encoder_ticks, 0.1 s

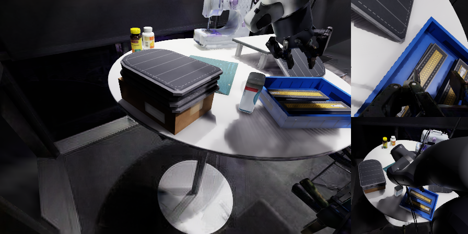R joints 7 17 4 -120 -32 108 -71, 483 -34 105, -27 -56 -78, -93 -5 36, 46. Camera 289 508 273, 64 -44 -63, -54 -84 4
2122,2237,2096,684,1683,3272,1245,46

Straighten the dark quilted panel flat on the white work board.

2148,2349,2094,799,1588,3203,1160,46
